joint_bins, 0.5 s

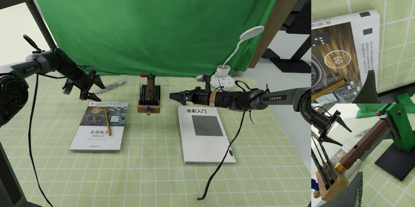R joints 8 117 -63 -74 -55 73, 438 -66 109, 43 85 -31, 67 -52 -52, 99. L joints 9 122 -98 -26 61 -63, 475 285 67, 21 -39 -90, 96 -7 26, 63. Camera 13 38 515, 67 -2 -74, 1 -100 4

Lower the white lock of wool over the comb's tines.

128 128 128 128 128 128 255 150 145 113 94 128 98 164
